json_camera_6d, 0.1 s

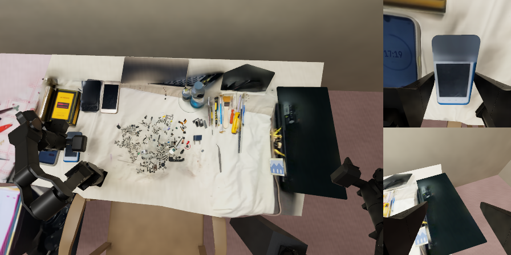R 490 113 620, 29 -57 77, 93 37 -7, 86. L -486 76 877, 2 23 97, 100 2 -3, 58. Camera 912, 0 -20 -98
{"right": {"position": [0.490, 0.113, 0.620], "rotation": [0.246, -0.734, -0.633, 0.926, 0.371, -0.070], "gripper": 0.086}, "left": {"position": [-0.486, 0.076, 0.877], "rotation": [0.031, -0.973, 0.228, 0.999, 0.025, -0.030], "gripper": 0.058}}

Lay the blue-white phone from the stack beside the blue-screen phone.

{"right": {"position": [0.490, 0.113, 0.620], "rotation": [0.246, -0.734, -0.633, 0.926, 0.371, -0.070], "gripper": 0.086}, "left": {"position": [-0.485, 0.081, 0.897], "rotation": [0.034, -0.972, 0.233, 0.999, 0.028, -0.029], "gripper": 0.048}}
